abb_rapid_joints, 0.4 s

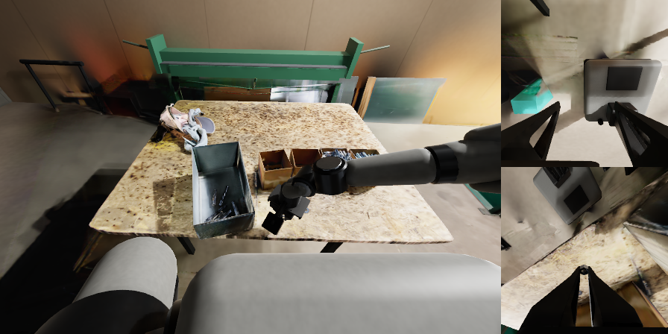R joints -64 47 -92 -124 -28 21 -65, 339 -49 63, -1 0 -100, 59 81 -1, 13. L joints 41 16 3 -89 -1 37 -6, 167 234 -341, 14 0 -99, 0 -100 0, 89. Torso joints 706. Base. Camera 63 60 564, 70 -1 -71, -1 -100 0
T_ROB_R: MoveAbsJ [-64.1,46.5,-91.7,-123.6,-28.2,20.7,-65.0], vmax, fine, tool0;
T_ROB_R: g_MoveTo 12.6;
T_ROB_L: MoveAbsJ [41.3,16.5,3.5,-89.2,-0.6,36.8,-5.7], vmax, fine, tool0;
T_ROB_L: g_MoveTo 89.1;
Set_torso [706.2];
Set_base [0.0,0.0,0.0];

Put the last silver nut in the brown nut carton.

T_ROB_R: MoveAbsJ [-68.6,46.6,-79.9,-124.1,-16.4,28.4,-72.9], vmax, fine, tool0;
T_ROB_R: g_MoveTo 0.0;
